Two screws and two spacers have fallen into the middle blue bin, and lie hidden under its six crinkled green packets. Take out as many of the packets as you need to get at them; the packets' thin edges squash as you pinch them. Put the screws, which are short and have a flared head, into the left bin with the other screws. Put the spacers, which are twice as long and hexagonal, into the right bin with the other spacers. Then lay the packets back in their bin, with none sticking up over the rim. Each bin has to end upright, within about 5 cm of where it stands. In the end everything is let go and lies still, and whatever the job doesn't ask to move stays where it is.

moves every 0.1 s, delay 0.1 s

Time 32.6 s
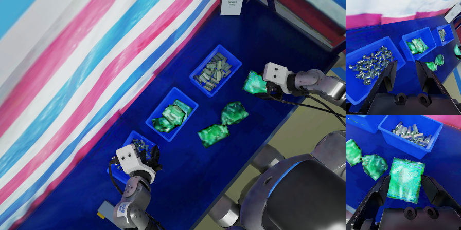C581 R563712308437576515524501597062e622660274 L483699259512575566584457533037e494672197

R509533495501500493490
R508523496500500495514
R508514496499500497514
R506506497500499498512
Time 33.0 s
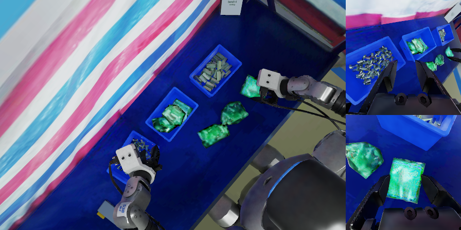C581 R563721307441579516524499597068e620664274 L483699259512575566584457533037e494672197

R506505497
R505504496
R506504496
R506504496
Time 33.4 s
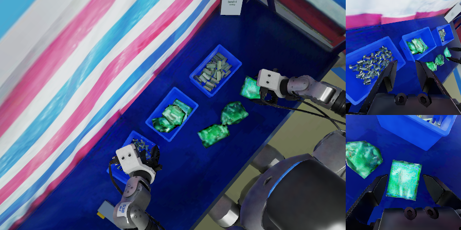C581 R563721308441579516523498597075e620663274 L483699259512575566584457533037e494672197

R504493496498500498494
R503482496497501499494
R494464495493502503471
R486453495490503507474
R472456495486502507474
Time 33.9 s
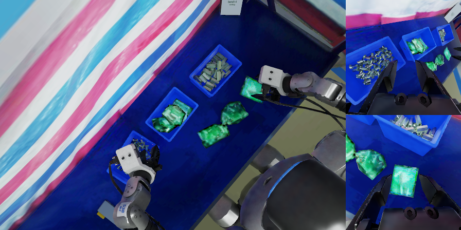C581 R560710308438577514525503597045e620660277 L483699259512575566584457533037e494672197

R462465494484502506486
R460481494484502502495
R467498492484503497500
R472508492485503494500
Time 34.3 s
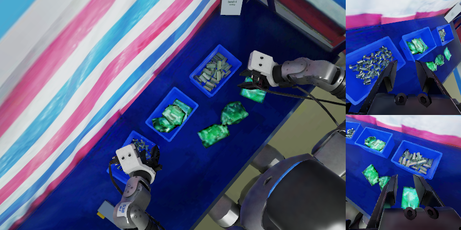C581 R545698308431572505524517596032e613660285 L483699259512575566584457533037e494672197

R472510492485502495500
R472510493485502495500
R474509495487502495500
R485509496491502495500
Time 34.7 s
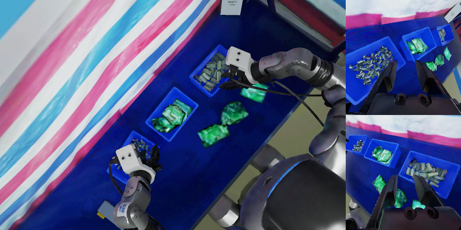C581 R531697306431573495525530592033e600664293 L483699259512575566584457533037e494672197

R489508497493501495500
R488506498494501497500
R486504499494501498500
R490505499494501497500
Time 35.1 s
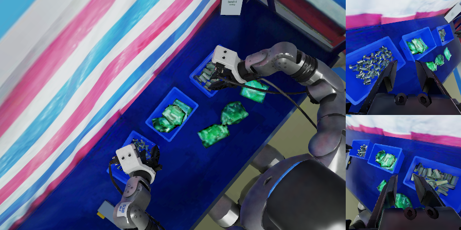C581 R525698306433574490526536589033e592665296 L483699259512575566584457533037e494672197

R492504499495501498500
R494504499496501498500
R494504499497501498500
R494502499497500499500
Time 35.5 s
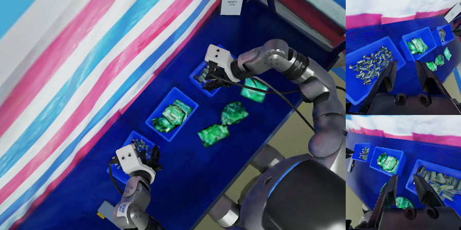C581 R521698305434574487528540587033e587665297 L483699259512575566584457533037e494672197

R494502499497500499500e495495503
R495502499497500499500
R497502498
R500502499
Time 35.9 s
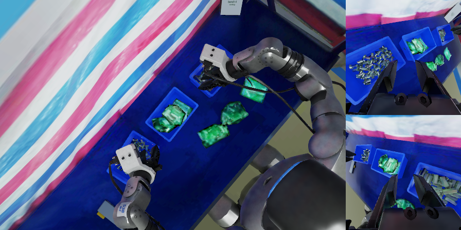C581 R518699305435574485528542586033e585664298 L483699259512575566584457533037e494672197

R501502499
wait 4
Le496489492
Le492476484
L502500501e490466482
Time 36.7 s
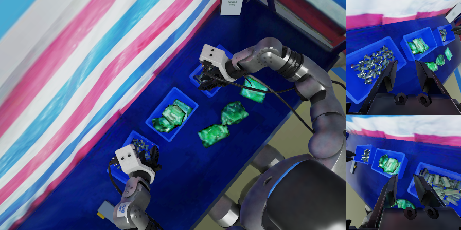C581 R518699305435574484528543586033e584664298 L482699258511575565585459534037e494670196

L505500504e493475490
L505501504
L504501503
L500498502
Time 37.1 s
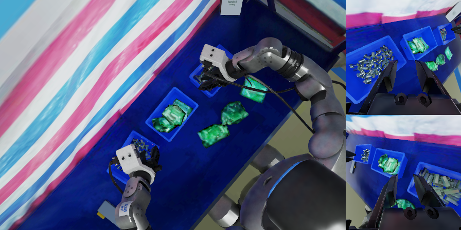C581 R519699305435574484528543586033e585664298 L483700259512575565584458533037e492662191

L499497501
L499497501
L499498500
L498498500
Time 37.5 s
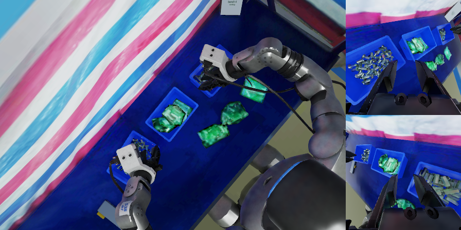C581 R519699305435574484528543586033e585664298 L484699259513575565584457533037e491662192

L498498500
L498498500
L498499500
L498499500
L498499500
L498499500
L505501513497502502510
L513504525493505503510
L520507532490508503506
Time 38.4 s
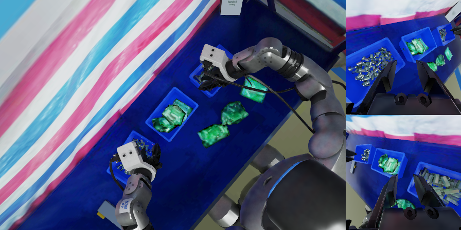C581 R519699305435574484528543586033e585664298 L484699262512576564586459532043e491663194

L515509518491505502500
L514510518490506505507
L516509524488509508507e503503543
L515506522491509506500e504503539
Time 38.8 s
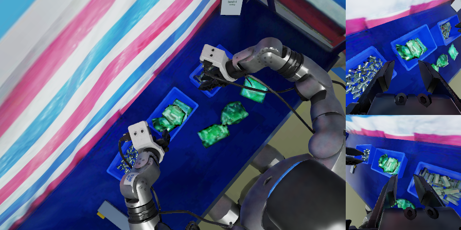C581 R519699305435574484528543586033e585664298 L490701272513582555590467528051e490664207

L509509515490507510506
L505509515489506515506
L514509525488505518509
L514513525487500519506
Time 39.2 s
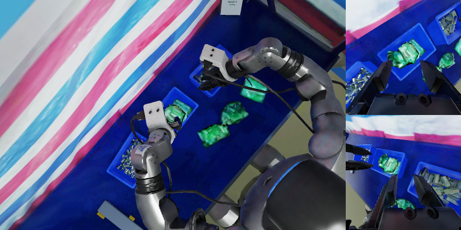C581 R519699305435574484528543586033e585664298 L496704281504590543597485521060e493665223

L512520519489491514505
L505524513492484511500
L500527506496479508500e523524511
L499529502497478506500e524527506
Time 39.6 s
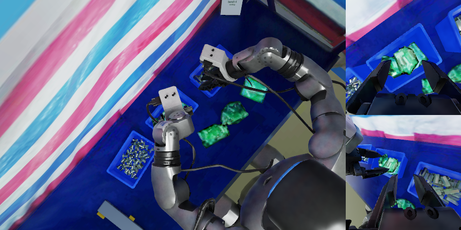C581 R519699305435574484528543586033e585664298 L500711286489594533594499533065e499667232

L496524501499485505500
L494519501500492505500
L498511502501499504500
L501507501
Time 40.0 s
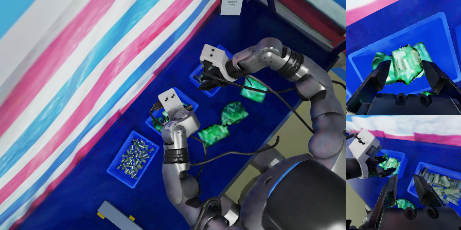C581 R519699305435574484528543586033e585664298 L499719287479593530587504549065e504673233

L504505498
L504505498
L504505498
L504504498498502500460
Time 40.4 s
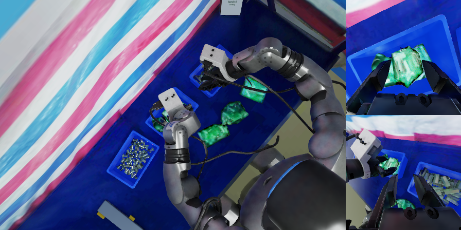C581 R519699305435574484528543586033e585664298 L499719287479593530587504549065e505673233

L504504498498502500460
L505503498498502500460
L505503498499502500460
L505494499500502500460
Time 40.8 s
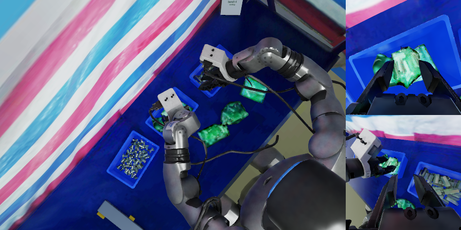C581 R519699305435574484528543586033e585664298 L498719287478593530587505550050e505674233

L505485500501503500460
L505477501507503504490e504511493
L504471503514503508490e505517486
L502467504520503511490
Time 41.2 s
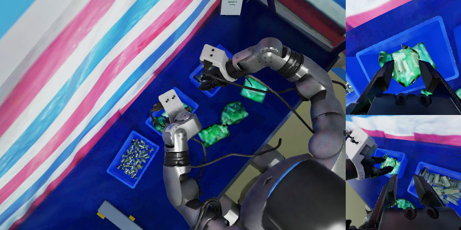C581 R519699305435574484528543586033e585664298 L500715285477591534587504549050e505676230

L500463506522503513490
L500464505522502513490
L502464505521503513490
L502475505514502509490
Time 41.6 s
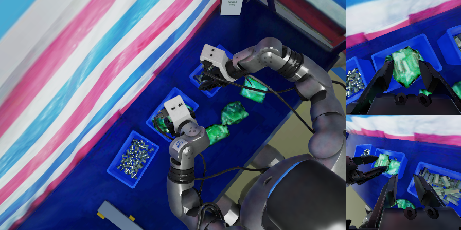C581 R519699305435574484528543586033e585664298 L499705286466576555587504548050e505681224

L503485505508502505490
L503495503503501502490
L504497502
L503498502
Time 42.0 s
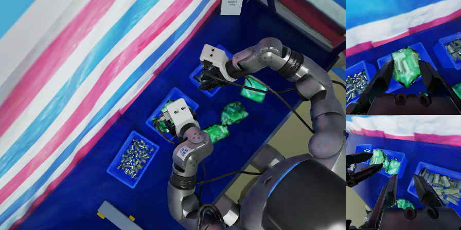C581 R519699305435574484528543586033e585664298 L499701286463572559587505548050e505682222

L503498502
L503498502
L503498502
L503498502
L503498502
L503498502
L503498502
L502498502
L502499501
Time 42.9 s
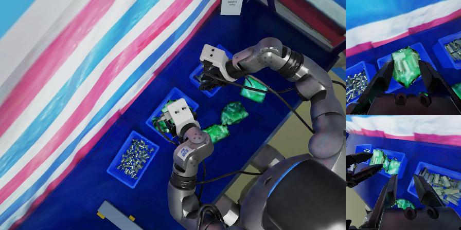C581 R519699305435574484528543586033e585664298 L499701287463571560588505548050e505682222

L501499501
L501499501
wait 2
L504499486501506498490
L507500472501512496490
L509499470501513496490
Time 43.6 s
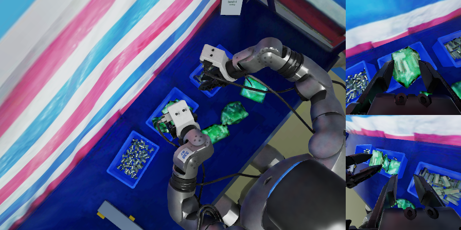C581 R519699305435574484528543586033e585664298 L499702282466572561590505544050e504682217

L512496471503515495490
L512496468503516494490
L509497470502513496490
L512496471503514495490
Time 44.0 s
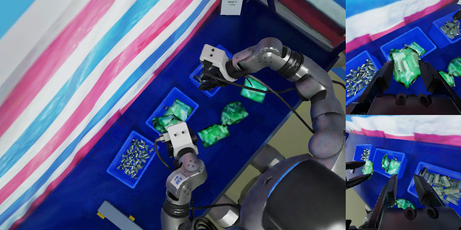C581 R519699305435574484528543586033e585664298 L502702270481572567596499528050e502682203

L511497467503515495490
L506498470502512497490
L506496471503512497490
L506498467502514496490
